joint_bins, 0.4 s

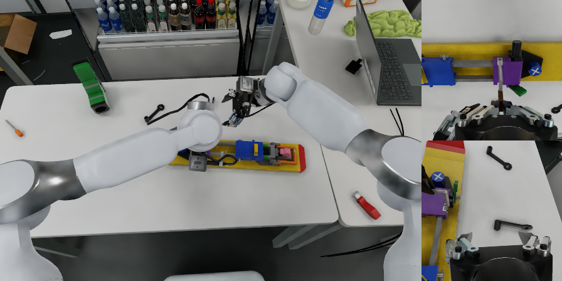R joints 23 71 -77 45 42 -13 -50, 703 -19 81, 23 48 -85, 97 -6 23, 82. L joints -24 -64 66 -90 40 -23 67, 600 40 126, 50 -5 -87, 9 100 0, 7. Camera 168 37 896, 47 -1 -88, -3 -100 0

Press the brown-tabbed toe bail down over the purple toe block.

128 128 128 128 128 128 128 233 129 128 129 130 129 126 125 0
